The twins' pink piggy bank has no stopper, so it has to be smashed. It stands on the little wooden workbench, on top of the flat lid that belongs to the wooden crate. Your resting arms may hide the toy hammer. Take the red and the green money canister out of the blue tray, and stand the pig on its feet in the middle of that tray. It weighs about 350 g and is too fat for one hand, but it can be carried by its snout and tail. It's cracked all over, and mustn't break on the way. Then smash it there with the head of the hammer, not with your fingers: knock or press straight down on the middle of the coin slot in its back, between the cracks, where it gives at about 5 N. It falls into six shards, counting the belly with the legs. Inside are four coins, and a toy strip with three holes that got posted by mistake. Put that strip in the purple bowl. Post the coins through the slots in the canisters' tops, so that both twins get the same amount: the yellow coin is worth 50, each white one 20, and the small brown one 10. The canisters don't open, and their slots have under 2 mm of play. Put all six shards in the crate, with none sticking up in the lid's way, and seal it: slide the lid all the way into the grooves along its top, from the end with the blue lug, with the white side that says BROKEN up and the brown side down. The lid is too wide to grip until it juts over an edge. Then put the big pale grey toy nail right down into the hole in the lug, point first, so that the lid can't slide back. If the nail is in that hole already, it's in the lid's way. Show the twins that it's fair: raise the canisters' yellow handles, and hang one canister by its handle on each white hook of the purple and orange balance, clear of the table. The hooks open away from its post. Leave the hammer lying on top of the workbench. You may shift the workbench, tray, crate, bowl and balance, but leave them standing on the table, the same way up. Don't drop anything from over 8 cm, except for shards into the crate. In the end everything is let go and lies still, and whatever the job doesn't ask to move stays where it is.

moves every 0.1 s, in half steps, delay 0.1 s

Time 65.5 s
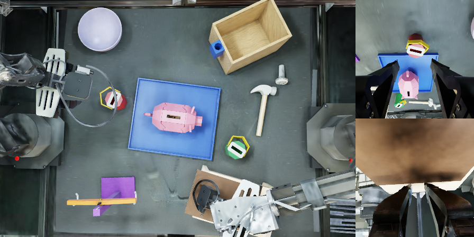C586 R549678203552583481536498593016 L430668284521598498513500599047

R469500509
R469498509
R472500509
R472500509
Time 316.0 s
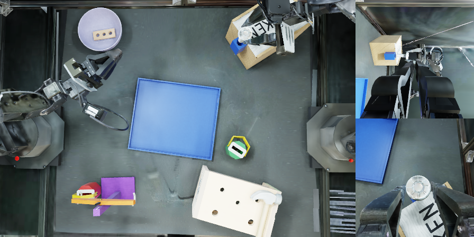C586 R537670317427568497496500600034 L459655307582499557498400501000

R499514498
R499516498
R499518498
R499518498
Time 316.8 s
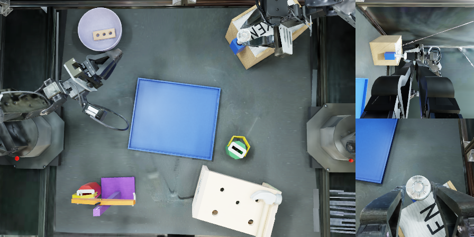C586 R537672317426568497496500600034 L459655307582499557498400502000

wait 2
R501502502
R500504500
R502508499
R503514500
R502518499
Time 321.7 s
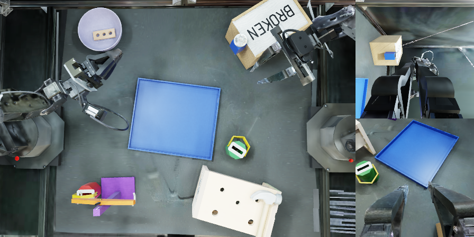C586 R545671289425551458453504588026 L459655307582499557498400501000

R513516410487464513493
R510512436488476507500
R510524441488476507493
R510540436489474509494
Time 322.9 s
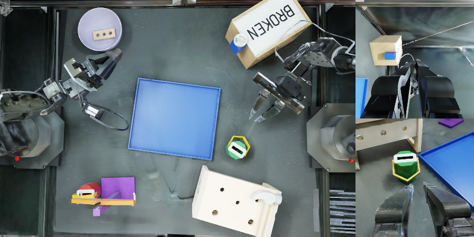C586 R548693264440534427423501564013 L459655307582499557498400501000

R507540479496496498495
R504538482497496500495
R505538481497494500500
R505532483497494500500
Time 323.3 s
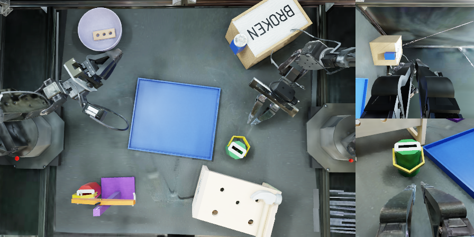C586 R548702262442533425421501561006 L459655307582499557498400501000

R503520488
R501516489
R501516489
R501516492
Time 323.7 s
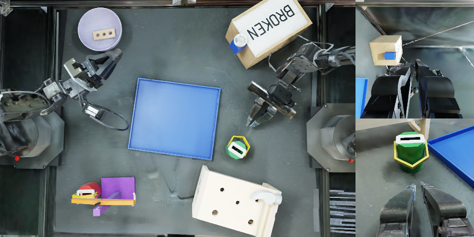C586 R548706260443533424420501561006 L459655307582499557498400501000

R501514492
R503512490
R506512485496498498500
R504508486
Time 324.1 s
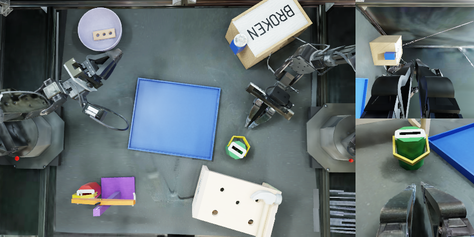C586 R548709260443532424420501561006 L459655307582499557498400501000

R506504488
R507500489
R507498489
R505498491
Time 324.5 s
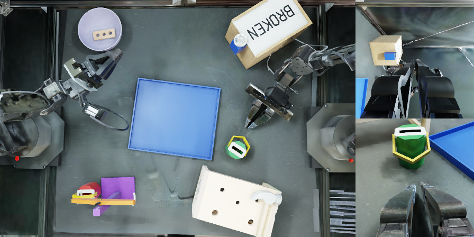C586 R548709259443532424420502561006 L459655307582499557498400501000

R505498491
R505498491
R503498495
R503498495
R503500498
R503500498
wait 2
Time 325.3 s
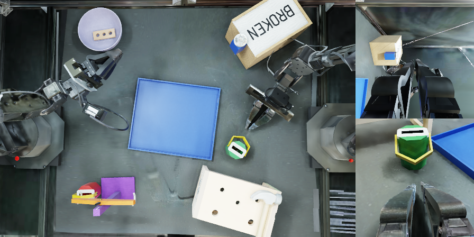C586 R549709259444532424420503560006 L459655307582499557498400501000

hold
R496500488
R492502473
R483504460499498498500
R477504455500496500500
R479504463
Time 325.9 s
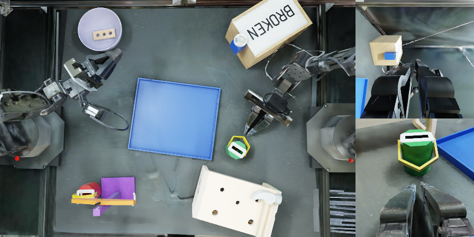C586 R547709255444531423420503559006 L459655307582499557498400501000

R484504477
R488498491
R492494496503502500500
R494482502
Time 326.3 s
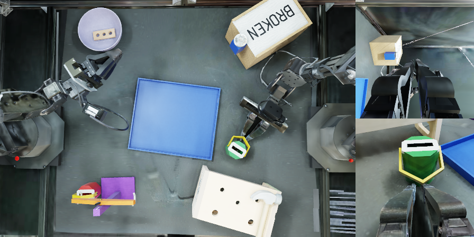C586 R544709249446531422419503558006 L459655307582499557498400501000

R497468502
R497452502
R497442502
R496438498
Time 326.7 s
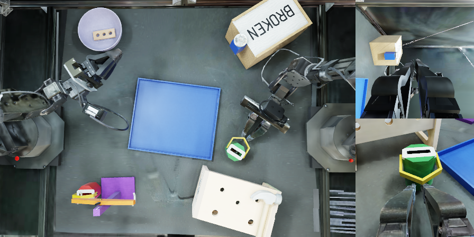C586 R544704249445532423419503559006 L459655307582499557498400501000

R493440495
R490448487
R486454483
R484466480
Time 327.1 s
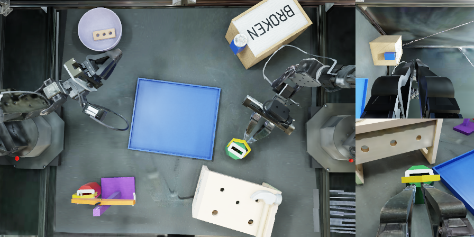C586 R543695248445532423419503559006 L459655307582499557498400501000

R482474481
R481484482
R480490485
R487492493503502500506
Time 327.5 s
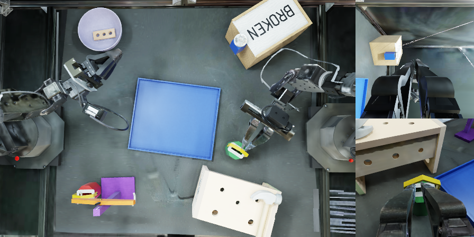C586 R541691244446531422418503558006 L459655307582499557498400501000

R492494503501502502506
R500500520501502502520
R506506531500502500517
R510516538500504500527
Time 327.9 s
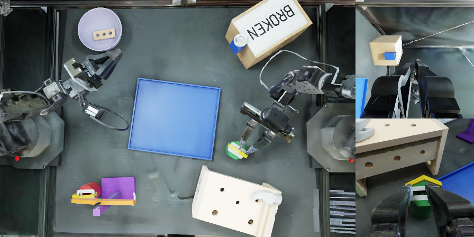C586 R542691243447532422418503557022 L459655307582499557498400501000

R507524541501504502519
R503538533501502502525
R499548528501502502516
R490556513502502503509
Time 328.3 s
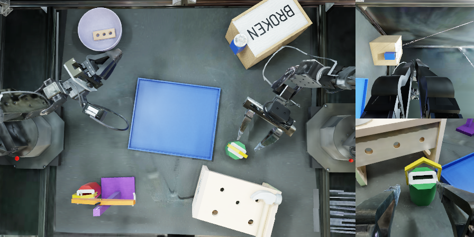C586 R544696247447531421418504557055 L459655307582499557498400501000

R484558502
R483540501
R480526490
R476520486
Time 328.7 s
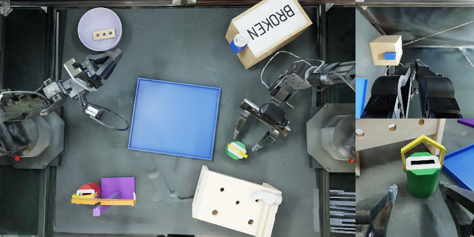C586 R544704247446531422419504558060 L459655307582499557498400501000

R475516481
R481510489
R484506492
R484504492502502499500
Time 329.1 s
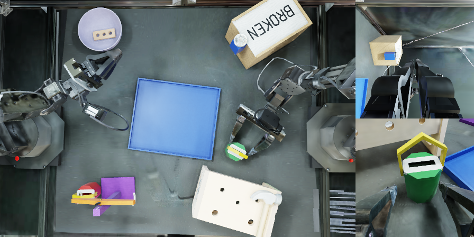C586 R541706243446531422419503558060 L459655307582499557498400501000

R484502490
R486502488
R489502493
R486500496
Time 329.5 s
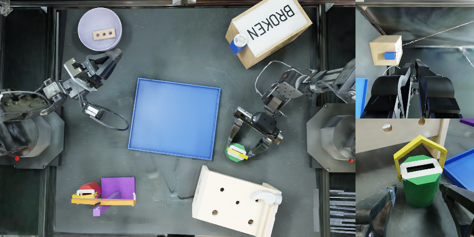C586 R539706241445531422419503558060 L459655307582499557498400501000

R485500497
R486500498
R490500500
R491500505
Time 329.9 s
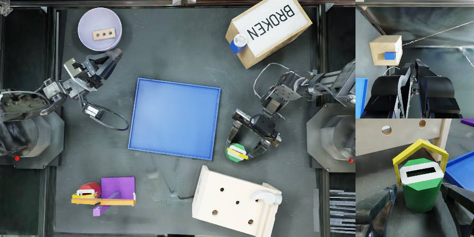C586 R538706240446531422419504558060 L459655307582499557498400501000

R491500505
R492500506
R492500506
R494500505
R495500504
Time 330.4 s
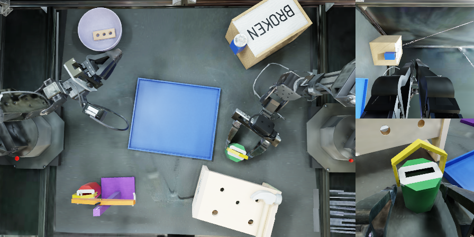C586 R538706240445531422419504559060 L459655307582499557498400501000

R497500502
hold
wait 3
R498500497501490502500
R495502494501482502500
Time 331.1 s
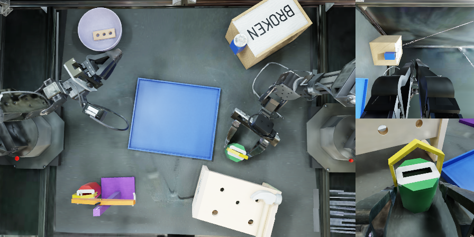C586 R537706240445532422419503558060 L459655307582499557498400501000

R497500490500478500500
R500500487500480500500
R503500490500488500481
R505500493498494501481
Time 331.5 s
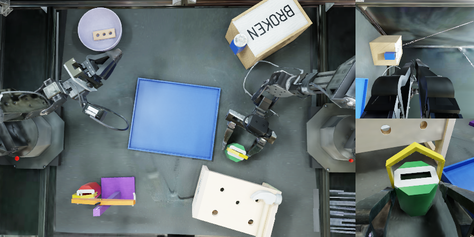C586 R537706239454532417413502549056 L459655307582499557498400501000

R505500496497498500489
R503500498497498500492
R502500499500498500492
R501500502500500500492
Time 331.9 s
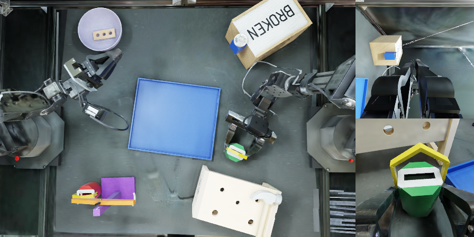C586 R537706239455532417412502548050 L459655307582499557498400501000

hold
hold
R498480507
R496462514501500502490
R486426514
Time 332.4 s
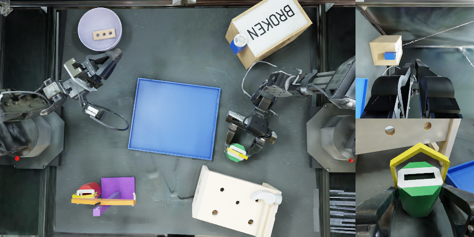C586 R537705239456532416412504547050 L459655307582499557498400501000

R478398515501500504490
R472380507502498506490
R468374502502496506490
R465374494502496506490
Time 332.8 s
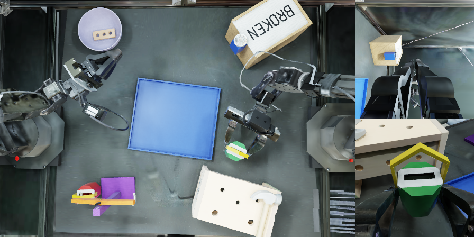C586 R535692240456532416412504547050 L459655307582499557498400501000

R461374490502496506490
R445382485502494506490
R431388483502492506490
R421418481502492506490
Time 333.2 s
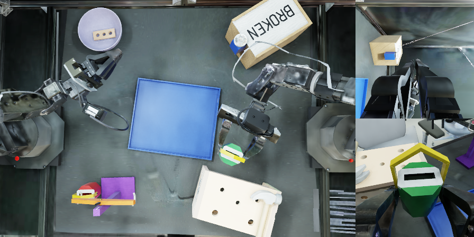C586 R527670239459532415411505545050 L459655307582499557498400501000

R417440482502492506490
R420462482500494503490
R418476483500494503490
R412482482498494504490
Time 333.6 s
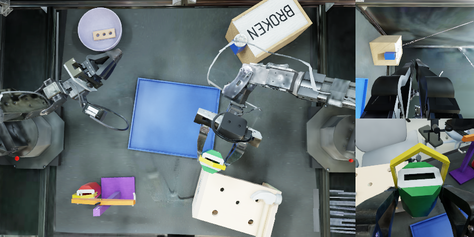C586 R514661236463533413409504540050 L459655307582499557498400501000

R412484482499496506490
R411486481499496506490
R410486479499494506490
R413488480498494504490
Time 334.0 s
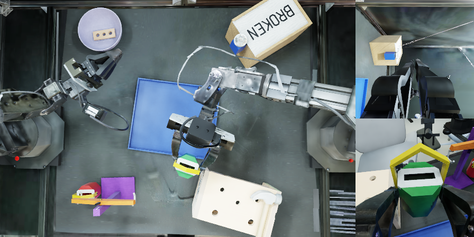C586 R500661233467533412407504536050 L459655307582499557498400501000

R417496479499494506490
R418506480499494506490
R421508481499494506490
R428522480498494504490
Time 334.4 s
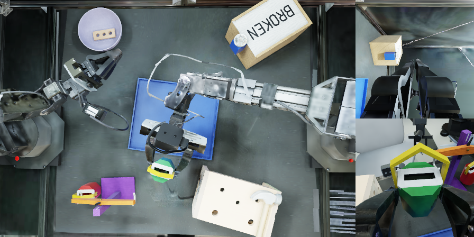C586 R486664230470533410406504533050 L459655307582499557498400501000

R436532484499496506490
R444534483499496506490
R452542487499498506490
R456548489499498506490
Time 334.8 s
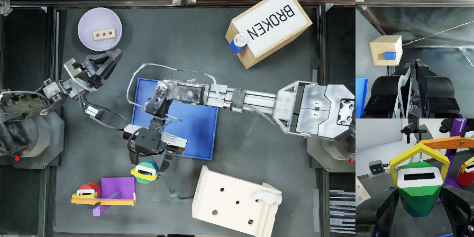C586 R476674228474533409404505529050 L459655307582499557498400501000

R463548491499500506490
R472522494499500508490
R476510489499500508490
R476504486499500508490
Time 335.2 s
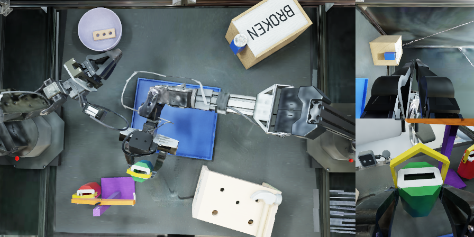C586 R472685227475533409404506528050 L459655307582499557498400501000

R476508486499502508490
R479504486499500508490
R481492489499500508490
R486480486496502508490
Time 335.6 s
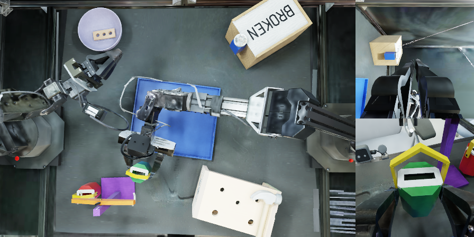C586 R470691226476534409404506527050 L459655307582499557498400501000

R488470484497502510490
R491472479498502507490
R494474477
R494470482499502506490
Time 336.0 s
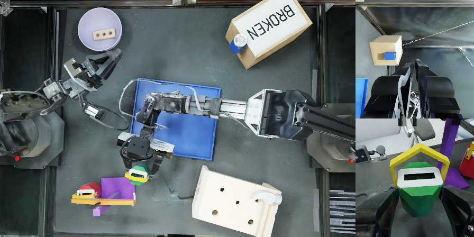C586 R469692224476533409404505527050 L459655307582499557498400501000

R490468485498502507490
R490470485498502507490
R490470487498502507490
R491468489498502507490
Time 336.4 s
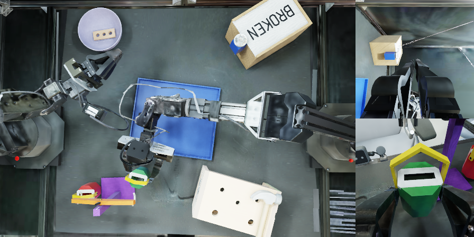C586 R469693222476533409404505527050 L459655307582499557498400501000

R492470493498502507490
R492470496498502507490
R492470493498502507490
R492470496498502507490
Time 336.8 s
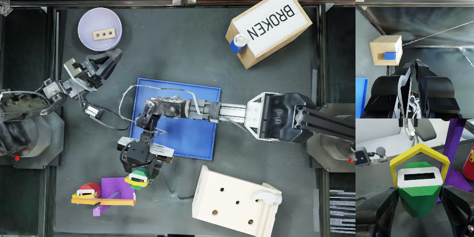C586 R469692221476533409404505528050 L459655307582499557498400501000

R495472497499500506490
R498476497
R496480498
R496484498
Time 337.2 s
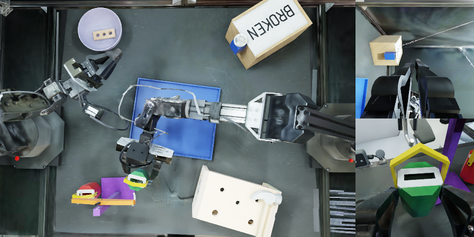C586 R468691221475532409404503528050 L459655307582499557498400501000

R497492500
R498494501
R498494501
R498496501
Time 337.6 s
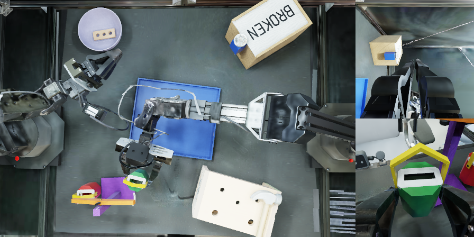C586 R468690220475532409404503528050 L459655307582499557498400501000

hold
hold
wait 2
R501500492
R501500482
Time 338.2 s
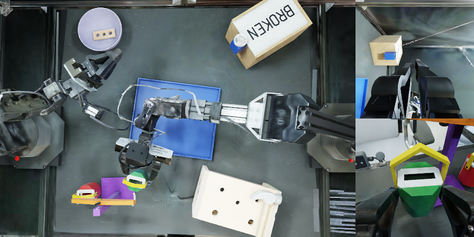C586 R468689220474532409404502528050 L459655307582499557498400501000

R502502468
R505504455
R508508458
R508512465
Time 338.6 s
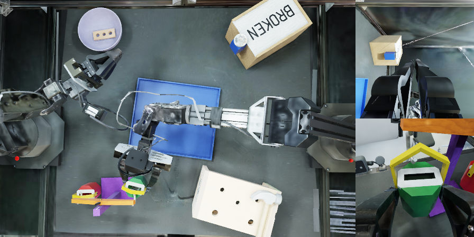C586 R468688217474532409404501528050 L459655307582499557498400501000

R507524479
R507536489
R505534496
R507542499499500493490
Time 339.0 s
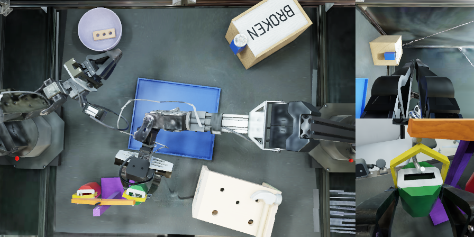C586 R468688212474532409404500528050 L459655307582499557498400501000

R507546499499500493490
R508552501499500493490
R507548499499500493490
R506550501499502493490
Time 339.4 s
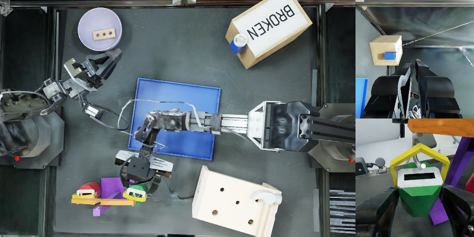C586 R468690212474531409404500527050 L459655307582499557498400501000

R507552502499502493490
R507556502499500493490
R508552501499500493490
R507546502499500493490
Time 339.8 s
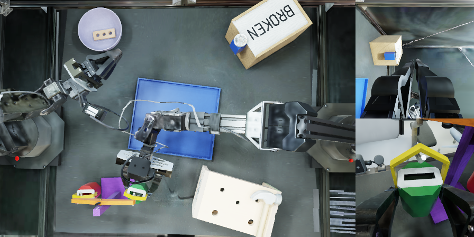C586 R468692212474531409404500528050 L459655307582499557498400501000

R505538503
R505536503
R505534503
R505532503
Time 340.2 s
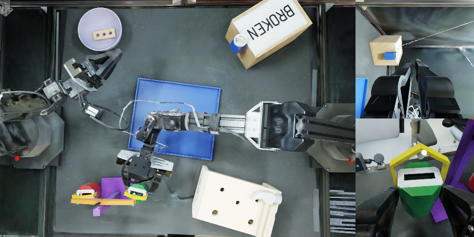C586 R468694212474531409404501528050 L459655307582499557498400501000

R505528503
R504520502
R504512502
R502508503
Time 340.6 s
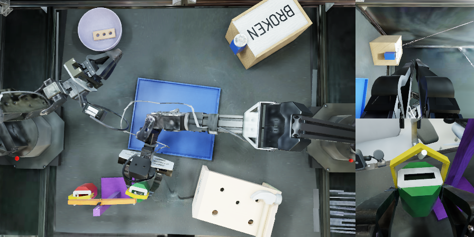C586 R468696212474532409404502528050 L459655307582499557498400501000

R503506500
hold
hold
hold
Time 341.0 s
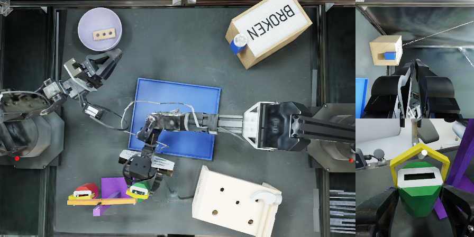C586 R469697212475532409404503528050 L459655307582499557498400501000

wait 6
R500500500501500502514
R500500500501500502511
R498498501498500501509
R497496500
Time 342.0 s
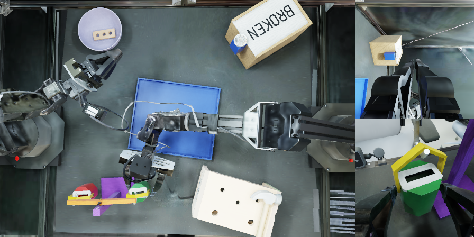C586 R469698212475532409404503528059 L459655307582499557498400501000

hold
R498496501
R502492516
R505488526500500503500
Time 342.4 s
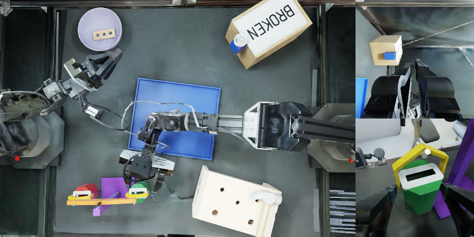C586 R469698212475532409404503527060 L459655307582499557498400501000

R508488549
R513488561
R520478568
R524468565
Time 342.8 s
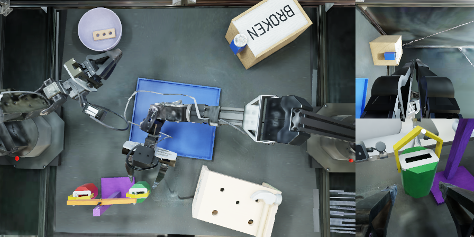C586 R471699220475531408404503528060 L459655307582499557498400501000

R517468545
R520468535
R523468525
R523466523
